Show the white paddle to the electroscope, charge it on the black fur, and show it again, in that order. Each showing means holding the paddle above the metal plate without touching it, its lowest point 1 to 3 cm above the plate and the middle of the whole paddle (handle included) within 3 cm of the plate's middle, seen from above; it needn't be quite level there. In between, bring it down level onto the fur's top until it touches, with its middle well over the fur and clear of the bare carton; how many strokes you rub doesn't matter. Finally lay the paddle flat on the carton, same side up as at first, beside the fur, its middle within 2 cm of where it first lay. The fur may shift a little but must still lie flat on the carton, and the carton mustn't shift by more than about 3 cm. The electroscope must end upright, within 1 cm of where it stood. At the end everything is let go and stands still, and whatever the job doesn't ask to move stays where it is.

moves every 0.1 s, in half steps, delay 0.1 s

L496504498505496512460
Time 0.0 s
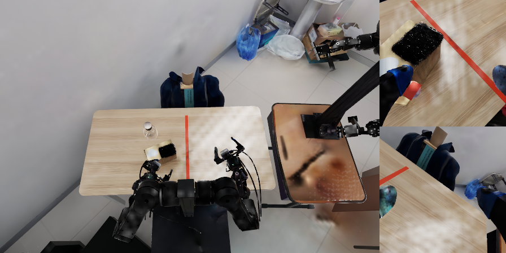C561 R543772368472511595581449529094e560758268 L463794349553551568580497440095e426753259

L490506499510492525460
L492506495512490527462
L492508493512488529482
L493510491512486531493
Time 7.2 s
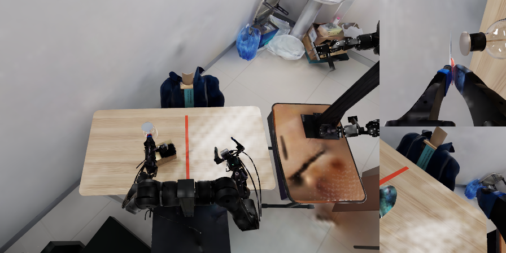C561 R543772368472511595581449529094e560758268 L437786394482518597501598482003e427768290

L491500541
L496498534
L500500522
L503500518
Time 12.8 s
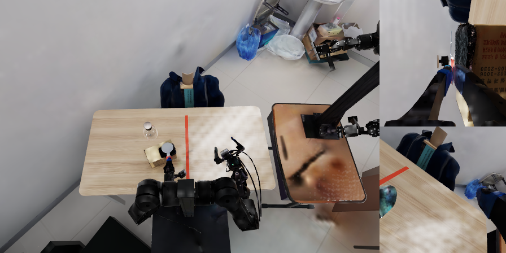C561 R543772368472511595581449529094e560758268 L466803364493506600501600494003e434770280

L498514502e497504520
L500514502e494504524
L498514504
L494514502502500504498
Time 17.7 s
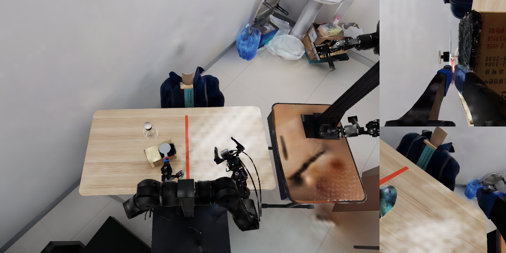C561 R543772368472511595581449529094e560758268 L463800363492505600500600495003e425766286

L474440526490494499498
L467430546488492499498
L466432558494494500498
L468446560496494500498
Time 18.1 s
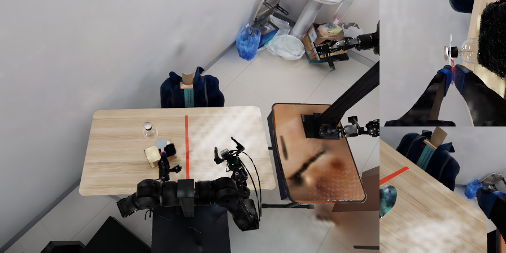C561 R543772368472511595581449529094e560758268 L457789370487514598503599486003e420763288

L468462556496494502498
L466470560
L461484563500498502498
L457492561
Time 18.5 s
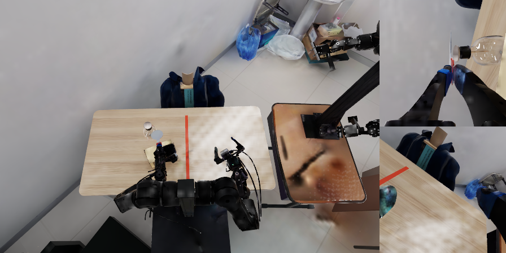C561 R543772368472511595581449529094e560758268 L451785381485518597504598483003e418761293

L457496561498498504498
L455500563
L455498561
L471498538
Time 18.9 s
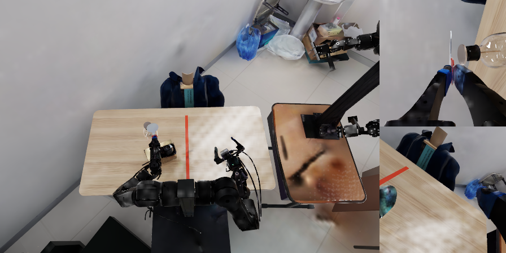C561 R543772368472511595581449529094e560758268 L444785393485519597503598482003e417760298

L478502530500496502498
L480508531
L478508530
L482506525
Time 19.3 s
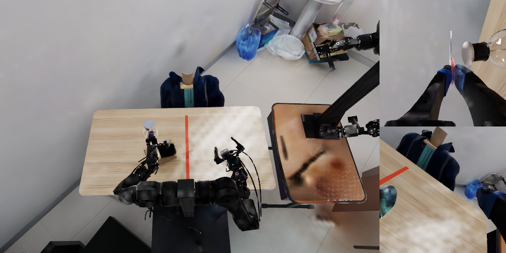C561 R543772368472511595581449529094e560758268 L439786398483518597502598482003e417760301

L491502515
L493502514
L495504514
L491506513
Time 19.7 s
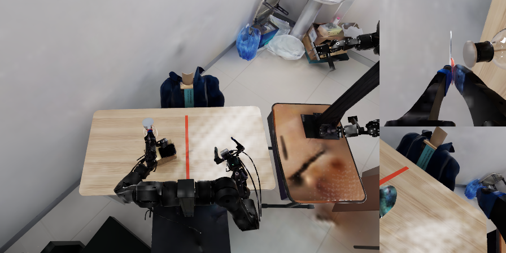C561 R543772368472511595581449529094e560758268 L438787401483519597502598481003e418761303

L491504513
L491504513
L493504516
L495502510
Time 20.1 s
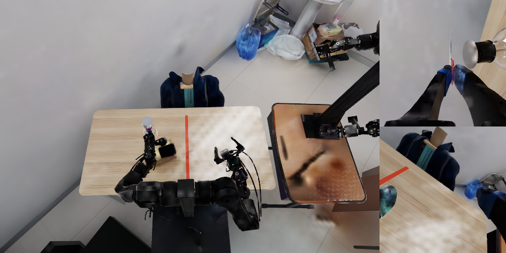C561 R543772368472511595581449529094e560758268 L436788403483519597501598481003e419761304

L498500504
hold
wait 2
L500502502
hold
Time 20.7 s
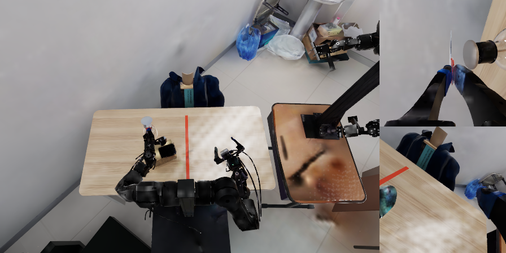C561 R543772368472511595581449529094e560758268 L436788404483519597502598481003e419761305

L500502500
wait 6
L508494477
L511486453
L515490433
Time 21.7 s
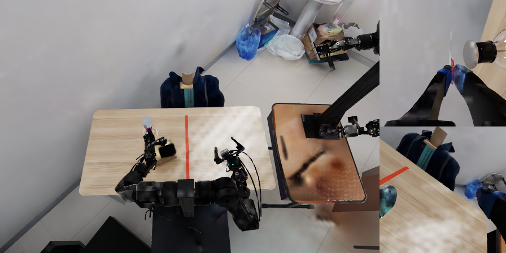C561 R543772368472511595581449529094e560758268 L437786400483518597504598482003e418760302

L513496427500498502498
L516500423
L512504449
L512508447498500502498
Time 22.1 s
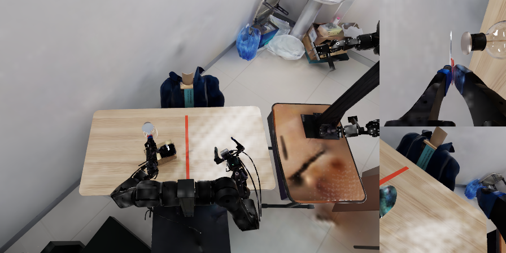C561 R543772368472511595581449529094e560758268 L440785388482518597504598482003e415758295

L511504435
L520508423500500502498
L512510447
L512520447498500500498
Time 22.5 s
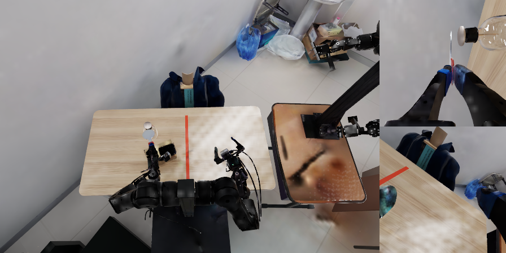C561 R543772368472511595581449529094e560758268 L442786376480516597503599484003e414757289

L512522439502496500498
L517532427
L516526449496498500498
L511538457500496500498e524516468
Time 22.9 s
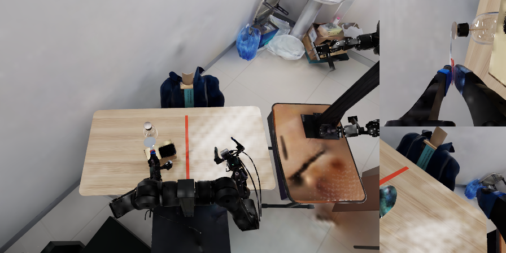C561 R543772368472511595581449529094e560758268 L444788367478514597502599487003e415758285

L509546457504494500498e535524466
L507558452498492500498
L506540466
L505534480500496500498
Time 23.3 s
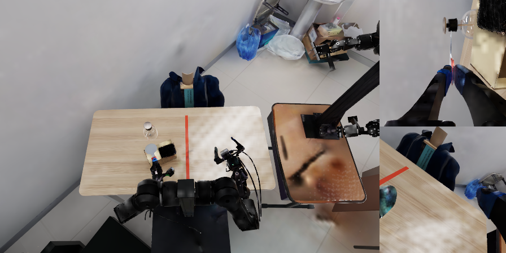C561 R543772368472511595581449529094e560758268 L446797359474511596503599489003e420761280

L503532488
L503532490
L502522494
L502516498
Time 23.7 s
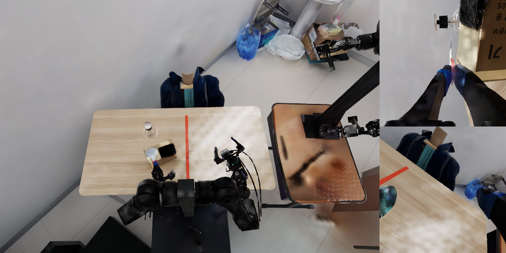C561 R543772368472511595581449529094e560758268 L446802356472511595503599489003e424764279

L504514500
L504514500
L504514500
L502514502
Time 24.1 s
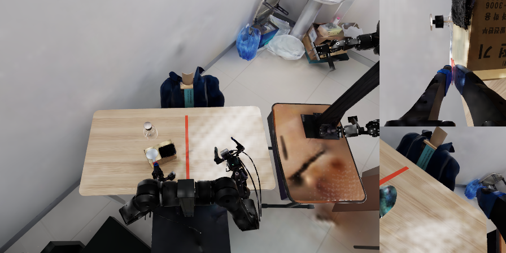C561 R543772368472511595581449529094e560758268 L446806356472511595503599489003e425765279

L502512502
L502506502
hold
hold
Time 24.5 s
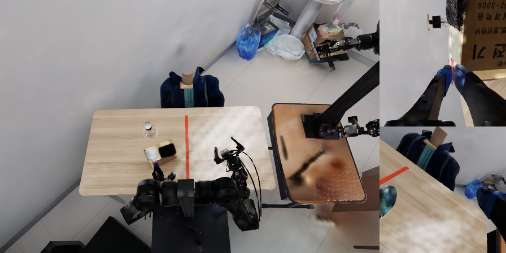C561 R543772368472511595581449529094e560758268 L446807356472511596502599489003e426766280

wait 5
L500504498500500500514
L500510498502500500510
L500512500502500500524
L502512502500500502518
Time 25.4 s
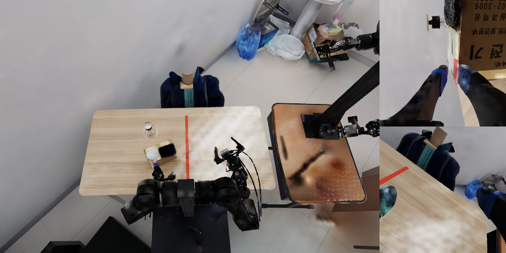C561 R543772368472511595581449529094e560758268 L446809356473510596502599490020e427766280

L502508502500500500528
L502506500500500500519
L503502482500500500510
L506500466
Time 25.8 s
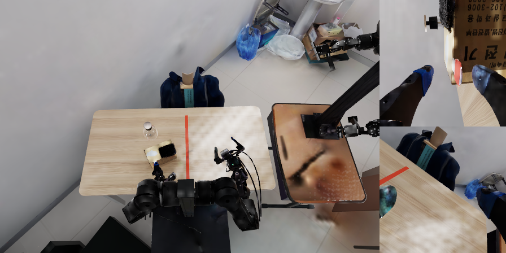C561 R543772368472511595581449529094e560758268 L447809356473509596502600491048e428767279

L510502451
L512500445
L507500462
L503486462490496495500e485482479
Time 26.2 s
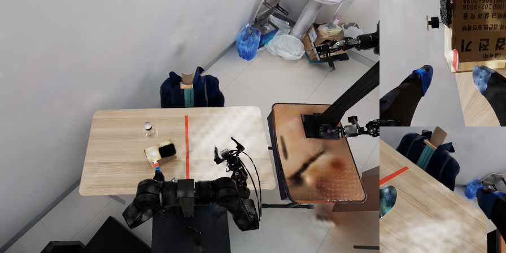C561 R543772368472511595581449529094e560758268 L449810348473511596501599489048e428765274

L505466456488498495500e470470478
L509464457488502497500
L503474462488500499500
L502486478494500500500
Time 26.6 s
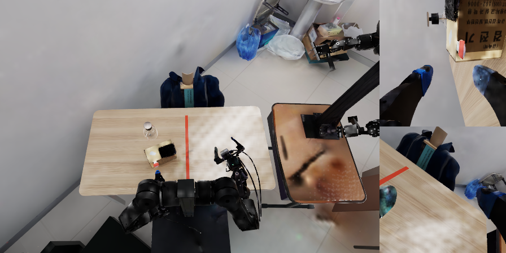C561 R543772368472511595581449529094e560758268 L450803341472518594505598483048e426761270

L499494490
L496500496
L496500498
L496498498
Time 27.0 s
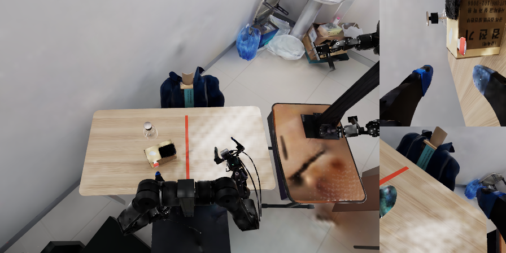C561 R543772368472511595581449529094e560758268 L451803340472518594505598482048e425760269

L496498498
hold
hold
hold
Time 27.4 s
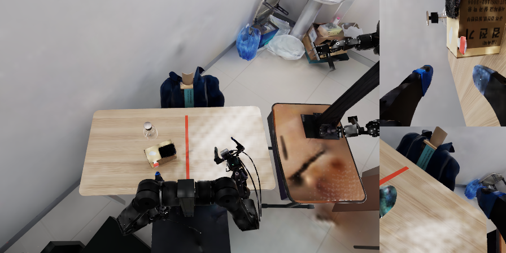C561 R543772368472511595581449529094e560758268 L450803340472518594505598482048e425760269

hold
hold
hold
hold
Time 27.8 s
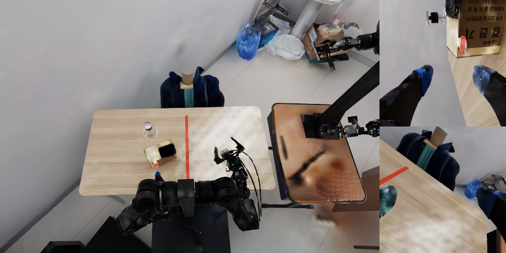C561 R543772368472511595581449529094e560758268 L450803340472518594505598482048e424759269

hold
hold
hold
hold
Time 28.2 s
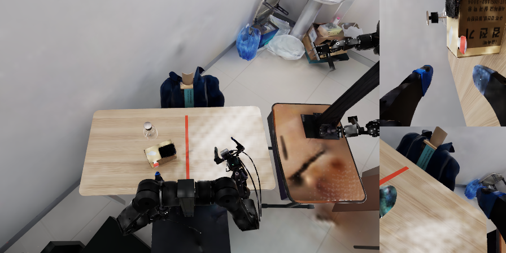C561 R543772368472511595581449529094e560758268 L450803340472518594505598482048e424759269

hold
hold
hold
hold
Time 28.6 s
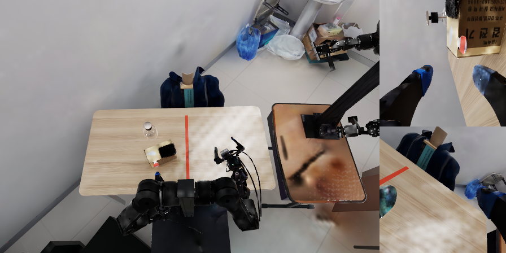C561 R543772368472511595581449529094e560758268 L450803340472518594505598482048e424759269

done
